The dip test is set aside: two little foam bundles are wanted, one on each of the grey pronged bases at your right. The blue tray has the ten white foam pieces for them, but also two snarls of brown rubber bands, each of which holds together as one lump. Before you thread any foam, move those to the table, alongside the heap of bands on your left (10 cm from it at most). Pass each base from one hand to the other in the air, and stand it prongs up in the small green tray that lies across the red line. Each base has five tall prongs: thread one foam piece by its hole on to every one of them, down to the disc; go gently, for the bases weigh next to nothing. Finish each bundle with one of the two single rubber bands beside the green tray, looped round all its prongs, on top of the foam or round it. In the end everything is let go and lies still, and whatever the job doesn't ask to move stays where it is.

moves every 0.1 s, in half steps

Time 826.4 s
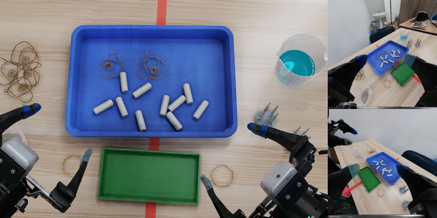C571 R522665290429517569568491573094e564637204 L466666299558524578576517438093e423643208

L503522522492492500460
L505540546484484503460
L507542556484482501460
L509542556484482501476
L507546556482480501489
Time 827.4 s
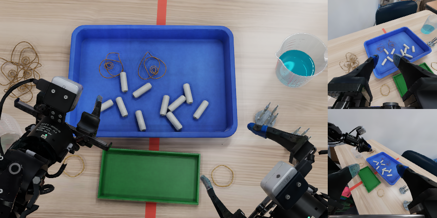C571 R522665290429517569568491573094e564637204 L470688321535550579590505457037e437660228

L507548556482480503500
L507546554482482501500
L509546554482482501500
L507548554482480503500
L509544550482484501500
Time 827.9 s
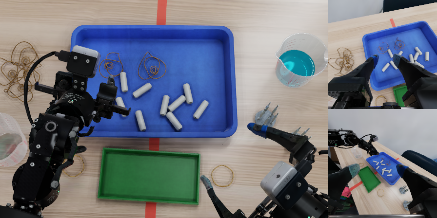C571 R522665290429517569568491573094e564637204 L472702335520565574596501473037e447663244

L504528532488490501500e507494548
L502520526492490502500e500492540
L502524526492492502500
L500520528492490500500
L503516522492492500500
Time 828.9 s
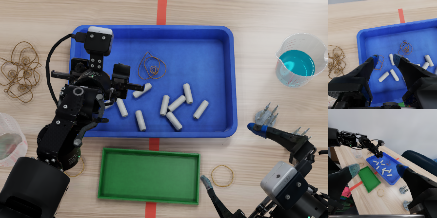C571 R522665290429517569568491573094e564637204 L475711344511574566599500484037e451659260

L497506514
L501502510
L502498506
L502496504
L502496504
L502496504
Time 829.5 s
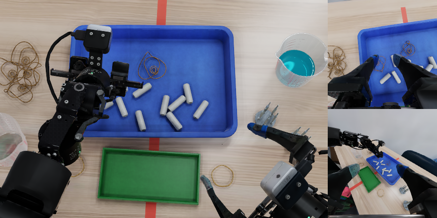C571 R522665290429517569568491573094e564637204 L474713345509575566599501485037e452659262

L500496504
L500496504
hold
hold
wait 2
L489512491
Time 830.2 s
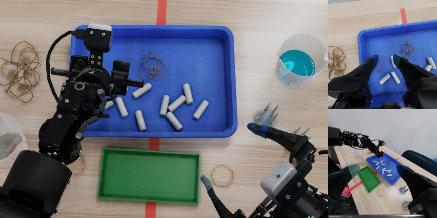C571 R522665290429517569568491573094e564637204 L474712346510574566599501485037e452659262

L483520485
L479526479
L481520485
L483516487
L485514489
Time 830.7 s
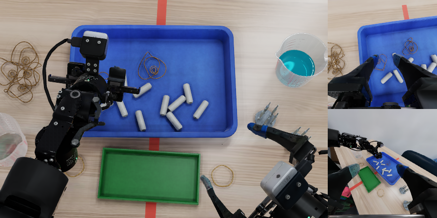C571 R522665290429517569568491573094e564637204 L472715343510574567599500485037e451659260

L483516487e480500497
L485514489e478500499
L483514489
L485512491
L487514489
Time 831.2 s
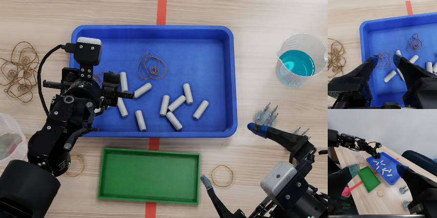C571 R522665290429517569568491573094e564637204 L469717342510574567599500485037e448659259

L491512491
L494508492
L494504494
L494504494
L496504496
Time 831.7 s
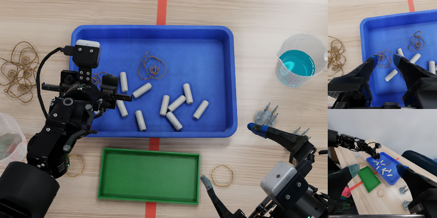C571 R522665290429517569568491573094e564637204 L469718341510574566599500486037e448660259

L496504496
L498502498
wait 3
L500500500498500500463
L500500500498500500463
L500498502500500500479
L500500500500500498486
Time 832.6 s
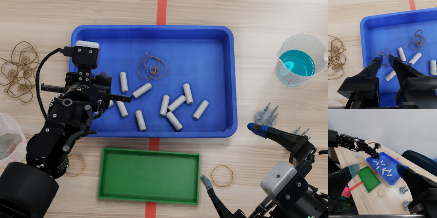C571 R522665290429517569568491573094e564637204 L468719341510575566599500486014e447660258

L500500500500500498486
L500500500500500500486
L500472492
L499448484
L466438502504490500490
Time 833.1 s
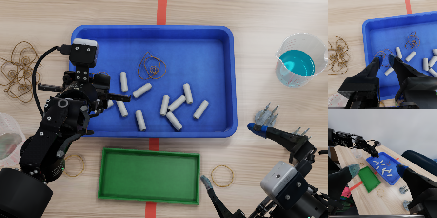C571 R522665290429517569568491573094e564637204 L468713339510575565599499486014e445660256

L433442518502480500490
L418464531502476500490
L428482536502480500490
L432494536500484500490
L453498523500490500490
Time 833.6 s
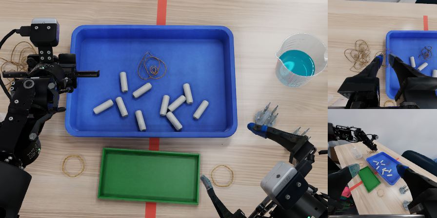C571 R522665290429517569568491573094e564637204 L452707345500575566600499501014e440658259

L458510527500486500490
L462522532500484500490
L462522532500484500490
L481516517498492498490
L494522506
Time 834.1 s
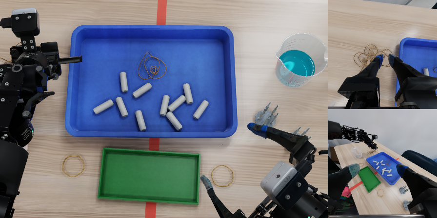C571 R522665290429517569568491573094e564637204 L442711352492575566599501512014e442655266

L502528504
L504530502
L504524502
L504516502
L504516502
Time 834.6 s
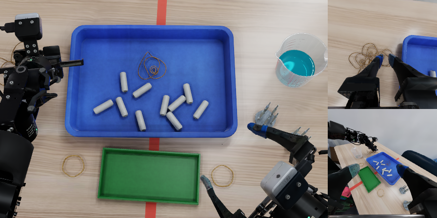C571 R522665290429517569568491573094e564637204 L442716352492575566599501512014e444654269

L504516502
L504516502
L506514502
L504508500
L504502500
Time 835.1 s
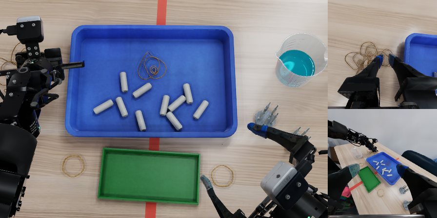C571 R522665290429517569568491573094e564637204 L441719352492575565599501512014e445652272

L504500502
hold
L504500502
L504500500
hold
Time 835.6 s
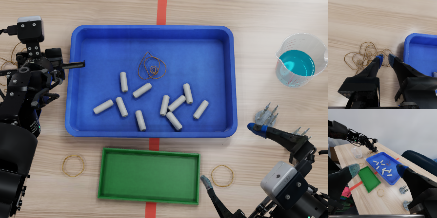C571 R522665290429517569568491573094e564637204 L442719353492575565599500512014e446652272

hold
hold
R500500500500500500460 L500500500502500500514
R500500500500500500460 L500500500500500500513
R500500500500500500467 L500500500500500500510
R500500500500500500486
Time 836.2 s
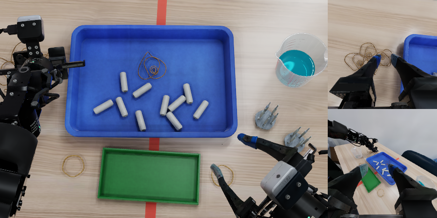C571 R522665290429517569568491573051e564637204 L442719353492575566599500512025e446652272

R500500500500500500495
hold
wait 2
R525514513490508495500 L502472492
R551526523479514489500 L503446486
R541518520485510491500e535474520 L500452494
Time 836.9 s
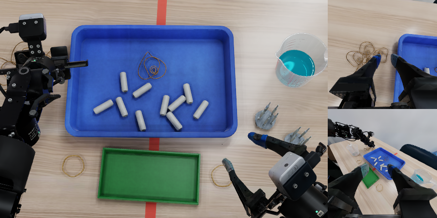C571 R527668293435526571573494569046e566636205 L444713351493575566599499511026e443655266

R537516518487510491500e540470524 L518458495506508502500
R541528518481510489500 L543464483502516502500
R541530516481510491500 L545468485504516500500
R543524519485512491500 L552482491504516500500
R545524521483512489500e526480526 L559496488504518502500
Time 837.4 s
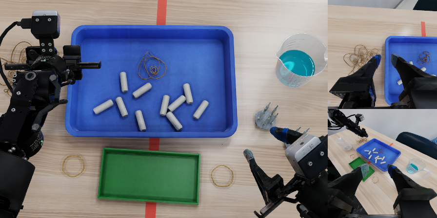C571 R535674296442539572577499563046e571632209 L453706349501573568600498501026e442658261

R546522523483512489500e528478528 L563502488502518502500
R543526519483512489500 L571506488502518500500
R545530519483514491500 L572508492502518500500
R543526519483512491500 L570510492502518500500
R543526521483512489500 L568514492502518502500
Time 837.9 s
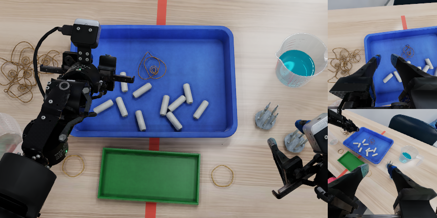C571 R548681302455556570585501553046e576630216 L472708346512572568599499484026e447659261

R545528521483512489500 L568516492502518502500
R543528521483512491500 L568514494502518500500
R541532520483514489500 L566514496502518500500
R541534520483514489500 L566516496502518502500
R535532518484512493500 L564514496502518502500
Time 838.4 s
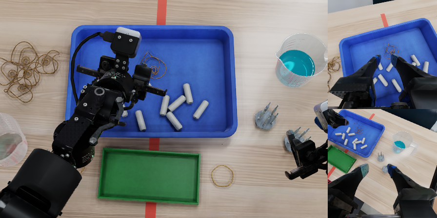C571 R558689306468570564590501544046e576632222 L489711344523570567595499469026e454658263

R521518513492508496500 L536508498502510502500e507490518
R515520509492508496500 L508504500e493494512
R516532507488510495500 L494502502
R514532507490510495500 L488504503
R512524505492508494500 L490502505
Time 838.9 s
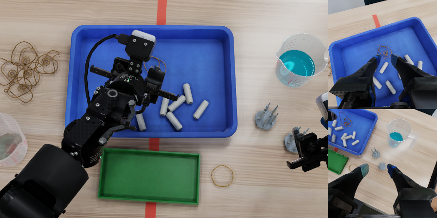C571 R562695308475576560593501538046e575636226 L494712343526570567594499465026e455657265

R510520505492506496500 L492500504
R506512506496504498500 L494500502
R502512502
R502514500 Le489496509
R500516500 Le487494511
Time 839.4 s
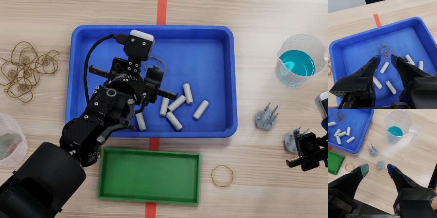C571 R563699308479579557594500535046e574638227 L493712344525570567594499466026e454657266

R500514502
R498514502
R498508502
hold
hold
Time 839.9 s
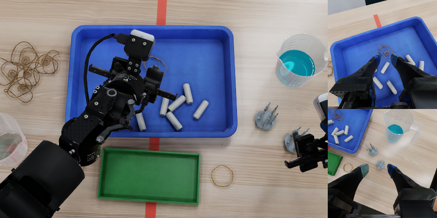C571 R564701308479579558594500534046e573640228 L493712344525570567594500465026e453656266

hold
hold
hold
hold
hold
L501508510500500500510
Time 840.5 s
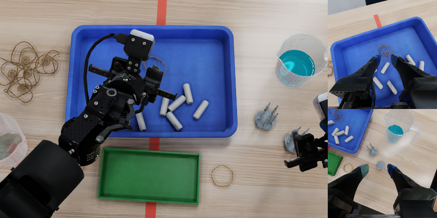C571 R563701308479579558594500535046e573640228 L493712344525570567594500465026e453656266

L503516518498500500510
L505520516498500500506
L510510507
L506512504
L506512506
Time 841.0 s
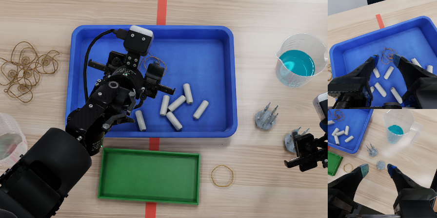C571 R563701308479579558594500535046e573640228 L492715348524570568594502466036e458653271

L508510507
L506512508
L506512508
L506510504
L504508498
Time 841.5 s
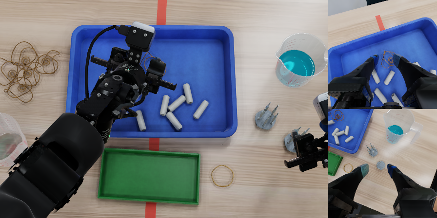C571 R563701308479579558594500535046e573640228 L493717351524569568594501466036e464647276

L504506496
L506504496
L508502498
L508500498
L506500500
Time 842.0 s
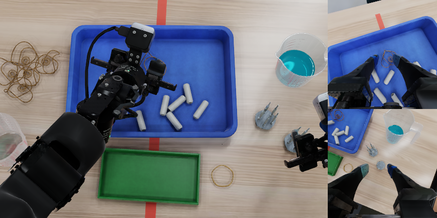C571 R563701308479579558594500535046e573640228 L493717350524570567594501466036e465647277

hold
hold
hold
L502502500500500500464
L500502500500500500464
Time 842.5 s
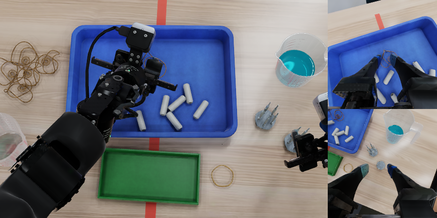C571 R563701308479579558594500535046e573640228 L493717350524570567594500466014e465647277

L500502500500500500479
L500502500498500500493
L500502500498500500493
L500500502500500500493
R500518508500494498500 L500474492
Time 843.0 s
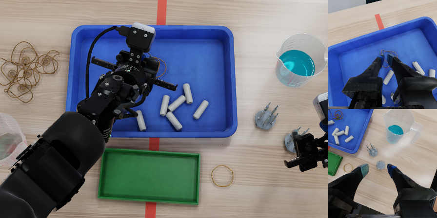C571 R563702309478579558593500536046e572640228 L494717350524570567594500466008e463647276

R503536518500490498500 L499448486
R503546512 L479436479500494498493
R504546504 L460436474500488498493
R502540498 L461450478500488498493
R500520498 L455468481498488498493
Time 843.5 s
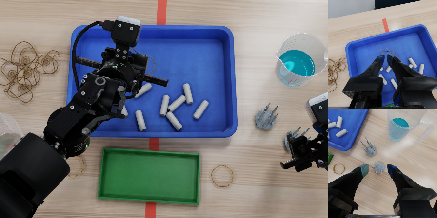C571 R563711311477579557592499539046e569645233 L487705346519572567596499473007e447655267

R500504500 L439478484496486498493
L433488484496486500493
L435492484494486500493
Re508490506 L435494482494484498493
Re508490506 L435494486496484500493
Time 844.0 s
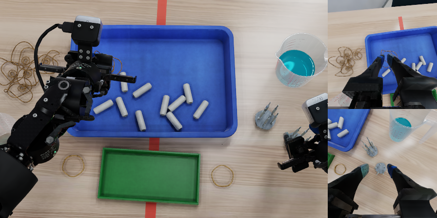C571 R562712311475579557592501539046e569645234 L471702343511574567599499485007e438656263

R508500500 L435498484494486500493
R504498502 L433500484494484498494
L433502486494484500494
L435508486494486500494
L431510486494484500494e487502479
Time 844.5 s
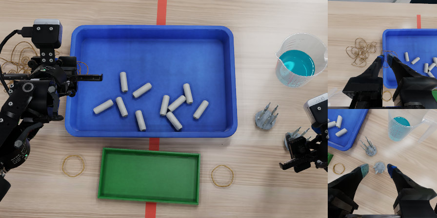C571 R563712310476579556592500539046e570644234 L453702340501577564600499500007e430655259

L433512486494484500494e489502481
L443526489494484500494
L447536491494486500494
L453540489492488500494
L469528492494492500494
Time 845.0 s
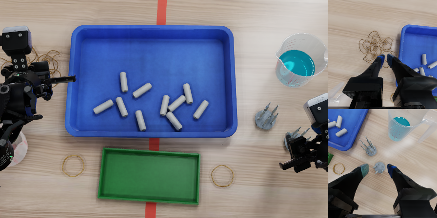C571 R563712310476579556592500539046e570644234 L441707339493579560599500512007e429655257

Re506492506 L486526497
Re508492506 L498528500
L500530500
L504522502
L502518500
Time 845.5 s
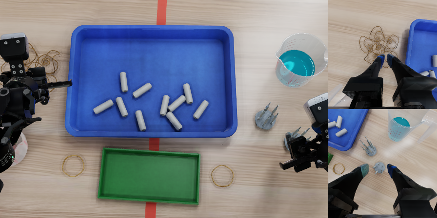C571 R563712311476579556592500539046e571643234 L437714339491580559599501514007e431656257

L504518500
L504516500
L504516502
L504514502
L504508500
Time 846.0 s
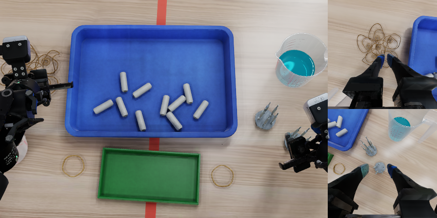C571 R563712310476579556592500539046e571643235 L437717339491580559599501514007e433656259

L504504498
hold
L504502500
L504502500
L504500500
hold
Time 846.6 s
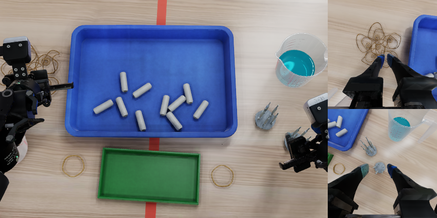C571 R563712310476579556592500539046e571643235 L437718339491580559599501514007e433656259

hold
hold
hold
R500500500500500500476 L500500500500500500536
R500500500500500500475 L500500500500500500536
R500500500500500500487 L500500500500500500526
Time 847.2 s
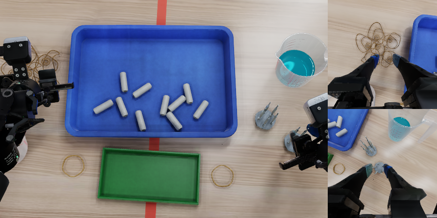C571 R563712310476579556592500539028e571643234 L438718339491580559599501514038e433656259

R500500500500500500495 L500500500500500500507
R500500500500500500495
R500500500500500500495
R500500500500500500505
R500470500 L502470494
R500440500 L501440486
R470428496500488500500 L515430477510512497500
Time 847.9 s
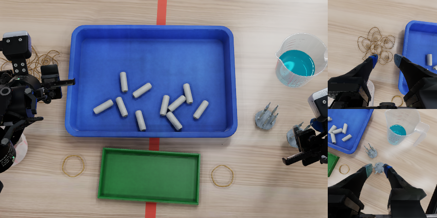C571 R563706311476579557592500539028e573640233 L440712338492580559599500513041e430656257

R435430488500476500500 L530442464516524495500
R419452487500476500500 L538464460514526493500
R427472486498480500500 L536474466514522495500
R429482484498482500500 L534480468512518497500
R453490491498488500500 L521490477506512498500
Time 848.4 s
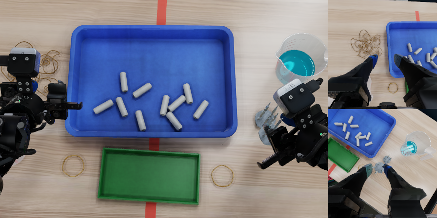C571 R547694309467579552584499554028e576636231 L449702330508573568600494494041e423655246

R451490491500488500500 L523490479508512498500
R439488492500486500500 L528488472512516497500
R421484489500482502500 L538488464510520497500
R450490495500488500500 L521494477506512498500
R452492495500488500500 L523492481508512498500
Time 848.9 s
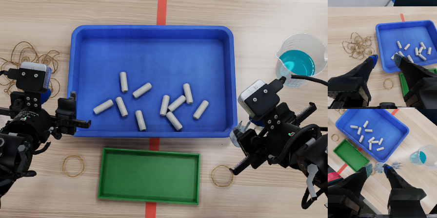C571 R532690307461579548577499564028e574639233 L456699324520566572598491481041e421653240

R441492492500486500500 L530492472510516497500
R421488491500482502500 L540490463510520497500
R450492495500488500500 L522496475506514500500
R450490495502488502500 L525496476508514500500
R441492492500486500500 L530494472510516497500
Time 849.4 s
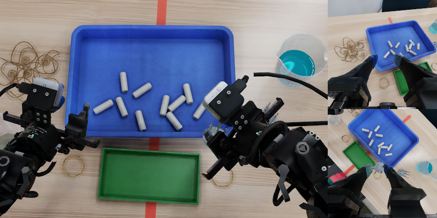C571 R518688305456579543569500572028e570643237 L464696319532559575594491467041e419652236

R421490489500482502500 L542494461510520495500
R450492495500490500500 L523498477506512500500
R452494495500490500500 L525498476506512500500
R440494494500486498500 L532494472510518497500
R421490489500482502500 L542496461510522495500
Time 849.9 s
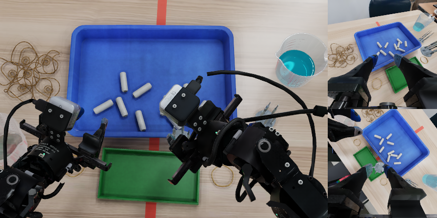C571 R505687303452579537561500579028e565648242 L472694313543552574589491455041e419651233

R452492495502488502500 L523498477506512500500e503500486
R484498499 L532496470508516498500e505502484
L550490461514522495500
L538494468510516495500
L538498468508516496500
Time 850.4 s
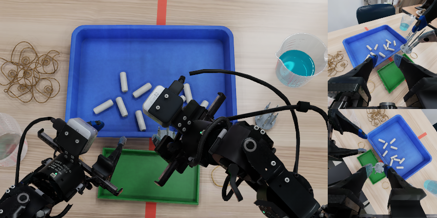C571 R499686303449578536557500582028e562650244 L482692305557543571579495439041e419651230

L540496467512520495500
L542498463508520496500
L521504479502510500500
L517502483504508498500
L519500483506508498500
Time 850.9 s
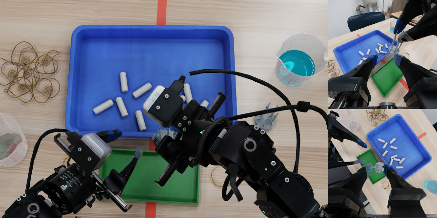C571 R499686303449578536557499582028e562650244 L489691300566536566572497431041e420652230

L519504481504508500500
L515502483504508500500
L513502485502508500500
L511504487502506500500
L511504489502506500500
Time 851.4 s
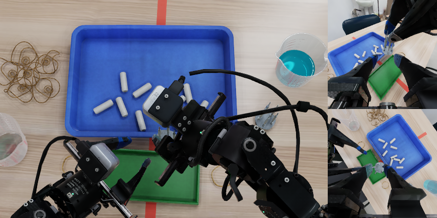C571 R499686303449578536557499582028e562650244 L493691296571533563567499426041e420652230

L511502489502506498500
L509502491
L504502496
hold
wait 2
L511502509500492502500
